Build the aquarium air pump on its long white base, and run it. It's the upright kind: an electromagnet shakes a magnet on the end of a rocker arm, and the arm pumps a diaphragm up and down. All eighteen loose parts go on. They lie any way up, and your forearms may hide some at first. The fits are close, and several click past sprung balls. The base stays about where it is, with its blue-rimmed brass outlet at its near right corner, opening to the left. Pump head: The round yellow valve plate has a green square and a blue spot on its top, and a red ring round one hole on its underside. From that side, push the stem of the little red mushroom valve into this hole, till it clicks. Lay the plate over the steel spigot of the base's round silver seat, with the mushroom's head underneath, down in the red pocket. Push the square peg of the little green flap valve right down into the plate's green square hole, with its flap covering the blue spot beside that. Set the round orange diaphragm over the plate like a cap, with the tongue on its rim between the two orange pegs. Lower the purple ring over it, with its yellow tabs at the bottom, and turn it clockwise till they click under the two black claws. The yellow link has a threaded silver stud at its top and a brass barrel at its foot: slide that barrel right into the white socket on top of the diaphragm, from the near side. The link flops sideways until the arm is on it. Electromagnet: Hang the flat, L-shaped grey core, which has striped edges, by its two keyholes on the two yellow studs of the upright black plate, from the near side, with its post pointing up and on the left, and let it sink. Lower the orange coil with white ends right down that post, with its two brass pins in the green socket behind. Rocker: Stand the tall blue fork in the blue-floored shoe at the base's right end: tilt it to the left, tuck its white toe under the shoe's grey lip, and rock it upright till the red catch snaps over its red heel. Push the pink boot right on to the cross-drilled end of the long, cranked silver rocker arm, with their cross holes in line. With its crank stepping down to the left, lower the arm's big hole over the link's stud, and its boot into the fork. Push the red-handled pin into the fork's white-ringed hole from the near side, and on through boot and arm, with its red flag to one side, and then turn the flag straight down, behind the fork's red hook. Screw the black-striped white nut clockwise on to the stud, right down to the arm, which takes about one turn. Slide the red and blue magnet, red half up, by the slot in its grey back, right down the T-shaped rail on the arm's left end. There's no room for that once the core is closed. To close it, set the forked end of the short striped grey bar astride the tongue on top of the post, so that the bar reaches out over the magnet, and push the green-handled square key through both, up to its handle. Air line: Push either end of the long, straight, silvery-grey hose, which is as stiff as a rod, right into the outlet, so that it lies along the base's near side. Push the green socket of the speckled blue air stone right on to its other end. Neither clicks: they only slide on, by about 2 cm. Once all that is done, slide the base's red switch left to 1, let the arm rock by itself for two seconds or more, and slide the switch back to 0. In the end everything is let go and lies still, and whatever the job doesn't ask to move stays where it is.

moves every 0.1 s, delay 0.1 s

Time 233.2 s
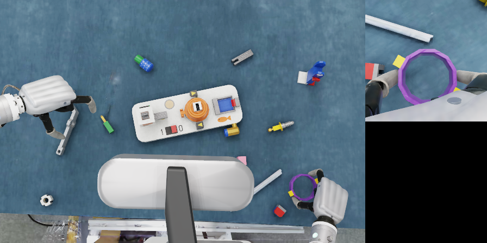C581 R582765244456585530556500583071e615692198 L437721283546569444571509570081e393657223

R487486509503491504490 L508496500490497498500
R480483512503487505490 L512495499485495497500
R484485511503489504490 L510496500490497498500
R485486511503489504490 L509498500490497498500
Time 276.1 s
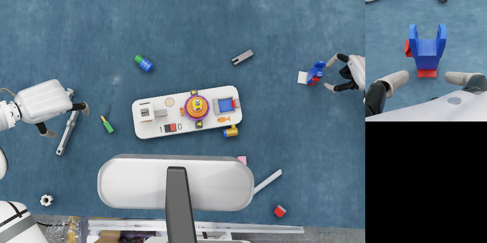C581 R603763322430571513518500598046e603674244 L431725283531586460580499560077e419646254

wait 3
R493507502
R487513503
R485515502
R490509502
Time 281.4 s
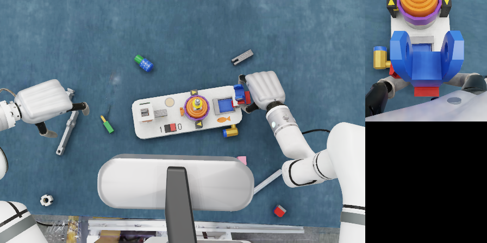C581 R540759305451587496488498599035e576656261 L431725283531586460580499560077e419646254

R485503494500497498490
R491501497
R493501498
R494502498
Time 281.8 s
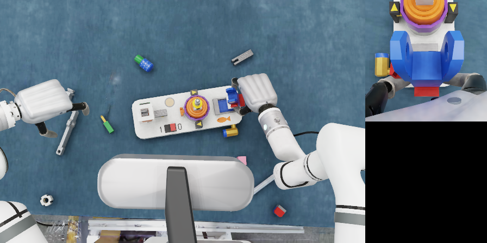C581 R536760304453588494486499599035e572657261 L431725283531586460580499560077e419646254

R492502497500498499490
R492501498
R492501498
R492501498500499499490
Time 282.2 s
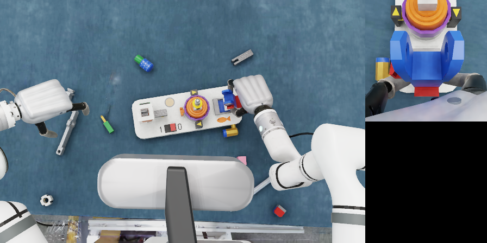C581 R533761303454589494485499599035e570658262 L431725283531586460580499560077e419646254

R495500499
R497500500
hold
hold
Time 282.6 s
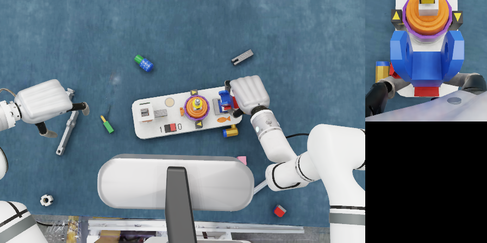C581 R532761302455589493484499599035e569658262 L431725283531586460580499560077e419646254

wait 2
R499502500
R499504500
R499506500
R499507500499500500490
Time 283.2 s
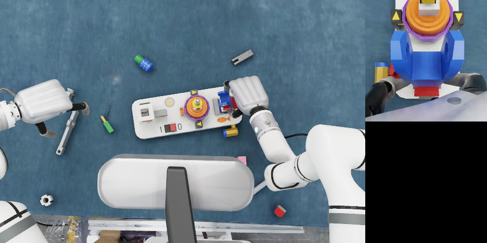C581 R531762302455589493484499599035e568659262 L431725283531586460580499560077e419646254

R499506500
R500505500
R500504500
R500504499
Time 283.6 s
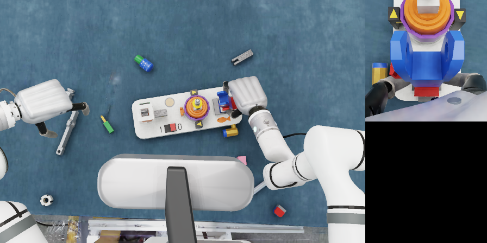C581 R531764303455589493484500599035e568660261 L431725283531586460580499560077e419646254

R501503499
hold
hold
hold
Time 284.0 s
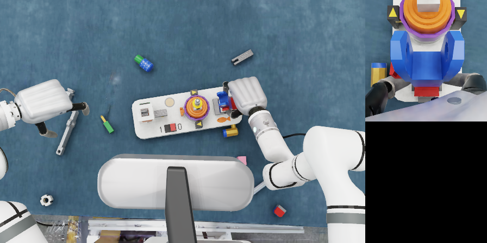C581 R531765303455589493484500599035e568661261 L431725283531586460580499560077e419646254

R500502499
R500504499
R500503499
R501503499
R501503499
R500503499
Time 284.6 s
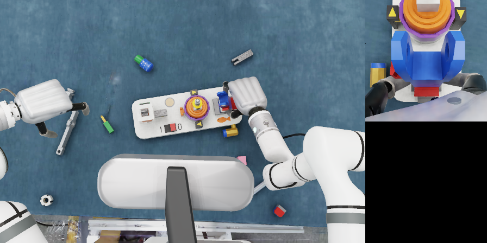C581 R531765303455589493484499599035e568662261 L431725283531586460580499560077e419646254

R500503499
R501503499
R501503499
R501503499
R501503499
R500503499
R500503499
R501503499
R501503499
R501501499
R501499499
R501498499
R501497500501500500490
R499498500
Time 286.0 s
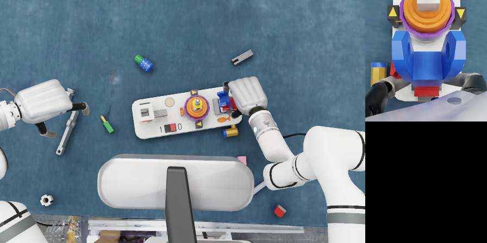C581 R531764303455589493484500599035e568661261 L431725283531586460580499560077e419646254

R497500499
R494501499
R492500498
R492500498499500502490
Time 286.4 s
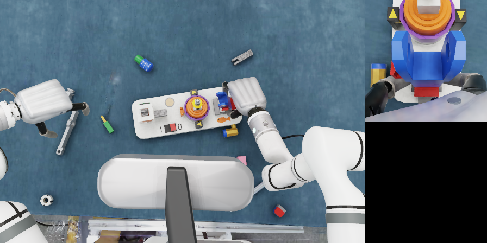C581 R530764302455589494484499599035e568662261 L431725283531586460580499560077e419646254

R494501499499500503490
R496502499499499504490
R497502499499499505490
R499503499499499506490
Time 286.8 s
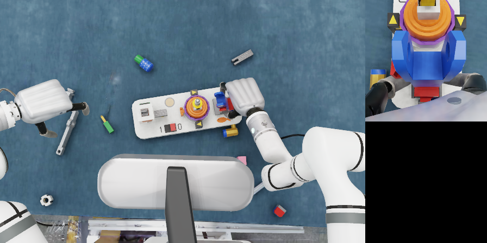C581 R529765302451587493484499599035e569663261 L431725283531586460580499560077e419646254

R500504498499499506490
R500504498499499506490
R500504498498499506490
R500504498498499507490
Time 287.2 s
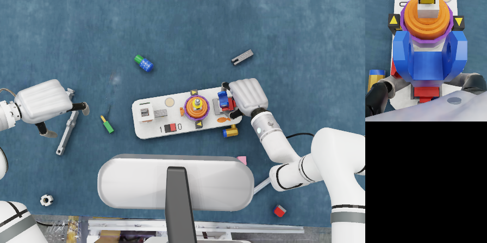C581 R529766302443582493484498599035e573666260 L431725283531586460580499560077e419646254

R500504498498499507490
R501504498498499508490
R501505498497499509490
R501505498497498509490
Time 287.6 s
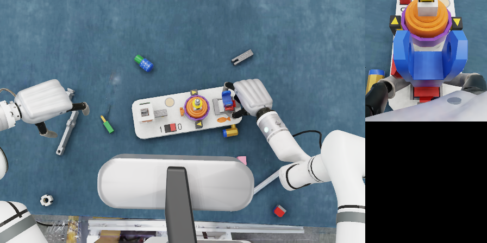C581 R530766302434574491485498599035e579669258 L431725283531586460580499560078e419646254

R501505498498498509490
R500504497499499505490
R499503497
R499502498499499498490
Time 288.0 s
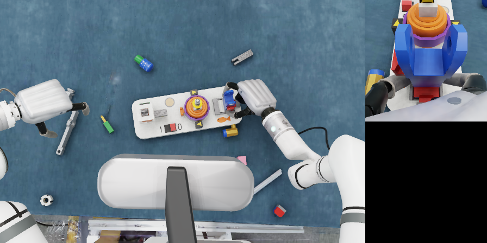C581 R531767303426567489484498599035e583672256 L431725283531586460580499560078e419646254

R499500499500500496490
R499501499500500496490
hold
hold
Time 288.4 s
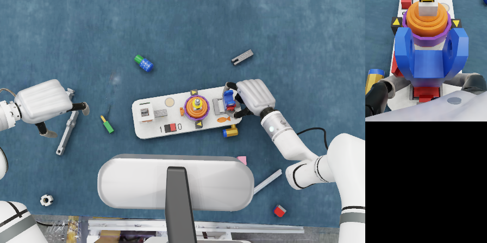C581 R531767303429570490484498599035e582671257 L431725283531586460580499560078e419646254

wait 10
R499501499499499500520
R499501499499499500520
R499501499499499500517
R499499500500500500506
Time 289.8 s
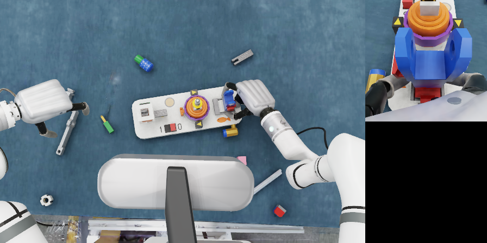C581 R531767302429569489483499599042e582671257 L431725283531586460580499560078e419646254

hold
hold
hold
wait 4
R511490502 L497511510497493504460
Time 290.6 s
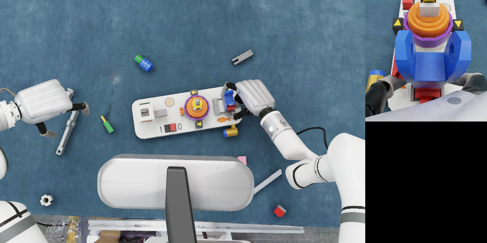C581 R530767302429569489483499599044e582670257 L431725283531586460580499560078e420646254

R521480504 L495522520495486508460
R529475506 L494524521494485509473
R530476503 L495520517495487507494
R528480502 L496516514496489506500
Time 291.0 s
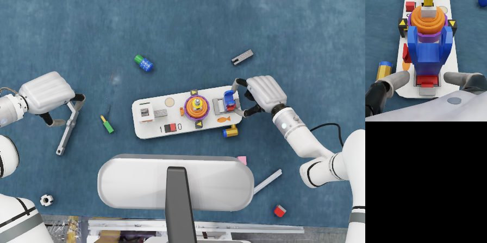C581 R539758303429569488483499599044e587662257 L429733291529587461567511574033e425645257

R529480501 L496515513496489505500
R530480500 L495515514496488505500
R530481500 L495515513496488505500
R529481500 L496514512497488505500
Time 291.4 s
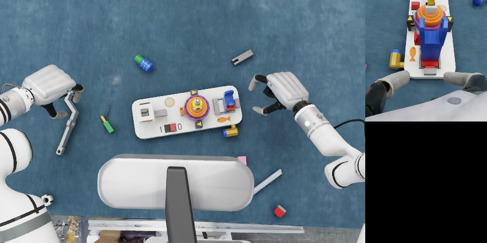C581 R549751303429569489483499599044e593654255 L428738296530587461555518582033e430644259

R531479500 L496513512497488505500
R530481500 L496512511497488504500
R530481500 L496512511497488504500
R530480499 L496512510497487504500
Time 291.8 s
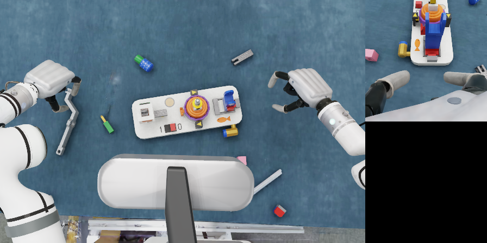C581 R561742303428569488483500599044e599646251 L426743302530588463536525590033e436644261

R530480501 L498511510497488503500
R531481501 L498510509497488503500
R532480500 L497510509498487503500
R531481500 L497509508498488503500
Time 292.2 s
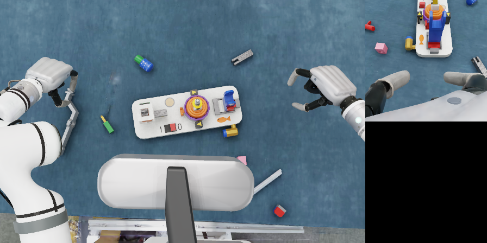C581 R571735302428568488484499599044e602640248 L425746305532588466521529593033e441644262

R530481500 L497509507498488503500
R531480500 L497509507498487503500
R530481500 L497509506498487503500
R518490500 L497509506497485503500
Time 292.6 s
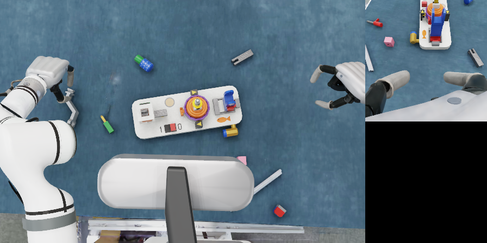C581 R584726302428569489484499599044e605635244 L423750309535589470500532595033e448644263

R507498500 L497510507497482503500e515499501
L496510506498482504500e516500501
L496510506498481504500
L496509504497481504500
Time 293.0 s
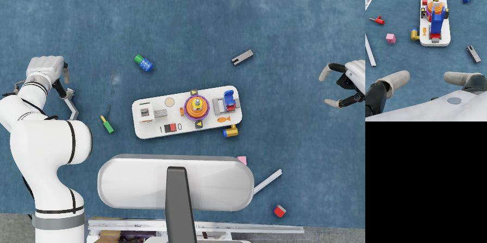C581 R586725302429569489483499599044e605634243 L421753312537590476477533592032e453645263

L496508503498481504500
L497507502498481505500
L497507501498482505500
L498505500498482504500
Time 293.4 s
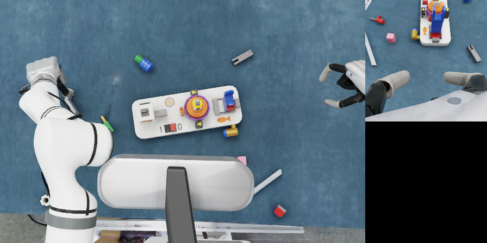C581 R586725302429569489483499599044e605634243 L419756313537592485449533579032e461647263

L498505498498481504500
L498505497498481505500
L499504496498482505500
L499503494498482506500
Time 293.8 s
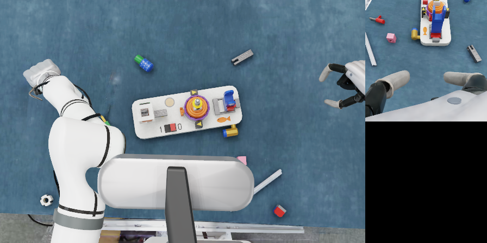C581 R586725302429569489483499599045e605635243 L418758312534594493427531561032e465650263

L499503494498482506500
L500502493497482506500
L499502492497482506500
L500502494499488503500
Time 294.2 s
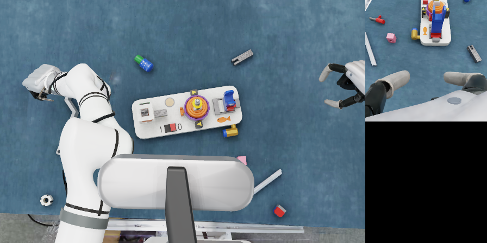C581 R586725302429569489483499599045e605635243 L417758310527596497413526543032e467654262

L500502497500496501500
hold
hold
hold
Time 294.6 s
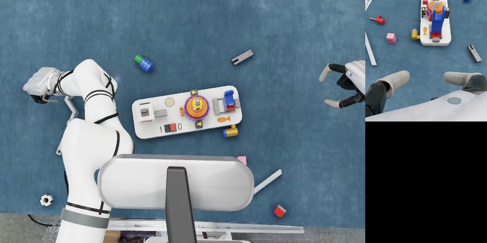C581 R586725302429569489483499599045e605635243 L417759309526597499410524536032e468657262

hold
L503509488
L505517476
L504516476
L503514481
L505514484
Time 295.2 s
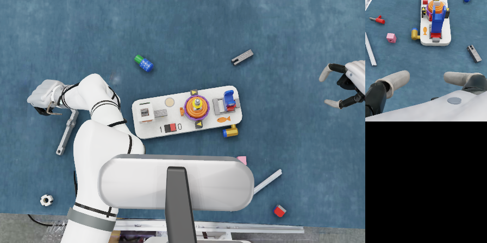C581 R586725302429569489483499599045e605635243 L419764302526597499410524536032e472659261

L505515482
L503510489
L502510494
L502510498
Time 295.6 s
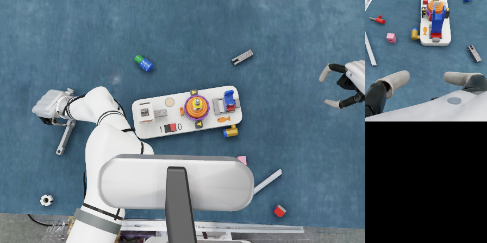C581 R586725302429569489483499599045e605635243 L420769297525597499410524536032e475662259

L503510499
L502508499
L501507499
L501507499
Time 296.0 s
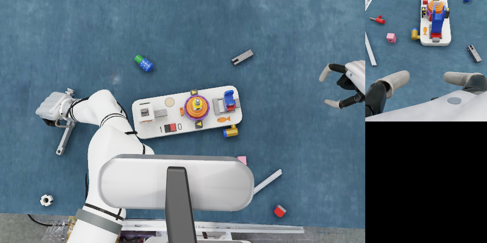C581 R586725302429569489483499599045e605635243 L421773296526597499410524537032e476665258

L502507499
L502507499
L500504500
hold
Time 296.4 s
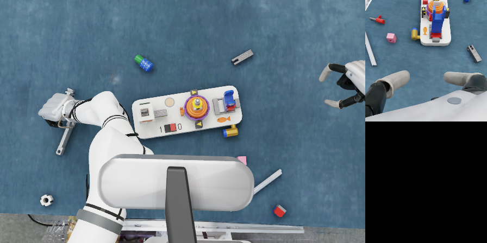C581 R586725302429569489483499599045e605635243 L422775296526597499410524537032e475667258

hold
hold
hold
L500500500499500500470
L500500500499500500470
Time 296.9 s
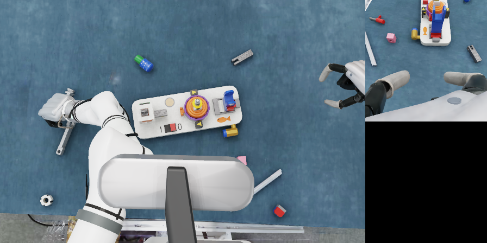C581 R586725302429569489483499599045e605635243 L421776296525597499410524537021e475668258

L501500500500500500493
L501500500500500500495
L501500500500500500495
L500500500500500500495
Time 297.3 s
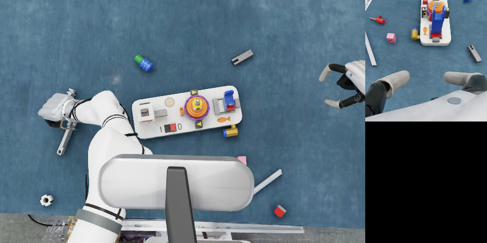C581 R586725302429569489483499599045e605635243 L421776296525597499410524536009e475667258

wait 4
R495505493503494498492 L500485500
R490511487506488495492 L500470500
R491509489504491497500 L500474502
R492507491504492498500 L498476503
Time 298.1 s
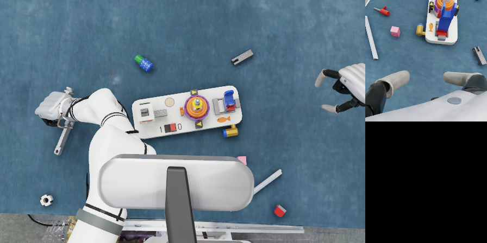C581 R584728299433573485474496596044e606637244 L421769296525597499410524536009e477661259

R493508491505490497500 L496470503
R490510488505489497500 L494464506
R490510489505490496500 L495465506
R490510488505490496500 L494464506
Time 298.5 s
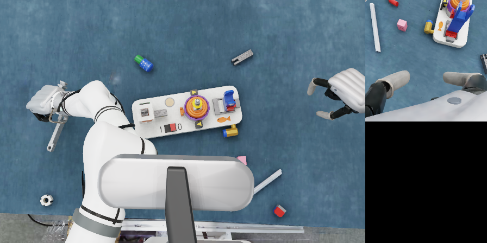C581 R580732295441578481459490591043e607642244 L420755298525597498410524537009e476649259

R491509489505490497500 L493464506
R491509489505489497500 L493464505
R491510489505489496500 L493464505
R491510488505490496500 L493464506
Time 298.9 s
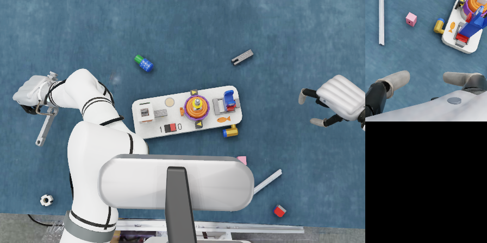C581 R577735291447583479447487584043e607645245 L417743300525597498410524537009e474639258

R491510488505490496500 L493464506
R491510488505489497500 L493464505
R491510488505489497500 L494464505
R490512486506488495500 L497479504
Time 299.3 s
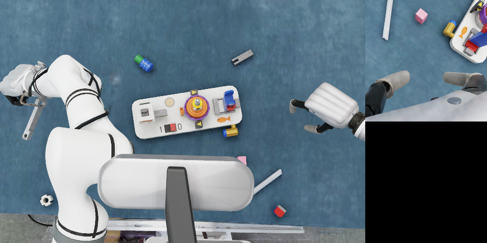C581 R574739286456587478434484573043e607648246 L415728302525597498410524537009e470629256

R488514484507486494500 L499493503
R486514482507484495500
R486514481507484495500
R486514482507484494500
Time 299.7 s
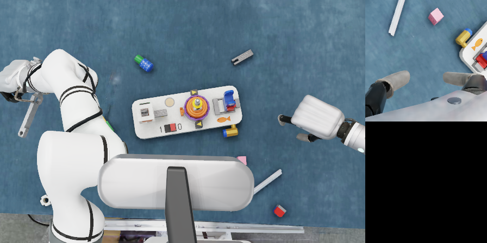C581 R569745280468593480419484556043e605652247 L414725303525597499410524537009e469626256

R486515482507484494500
R486515482507484494500
R486515481506485494500
R486515482506485494500
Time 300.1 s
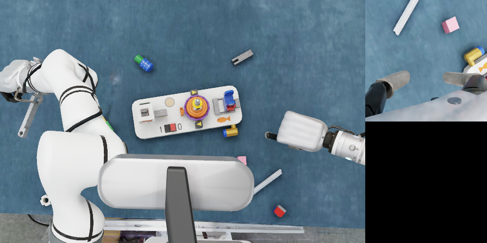C581 R564751274481597485407487535043e602654249 L414725303525597499410524536009e469626256

R487515481507484494500
R492509488504491497500
R492508489502492497500
R492509490504491496500
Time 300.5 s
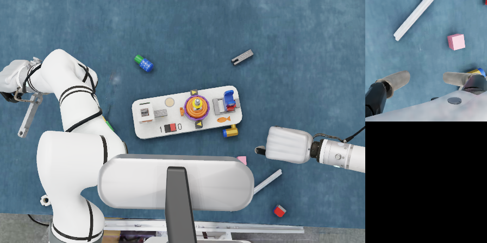C581 R560756268490599491402492517043e599655251 L414725303525597499410524536009e469626256

R491509488504490497500
R495506492502495498500
R496505494502496498500
R496504494502495498500
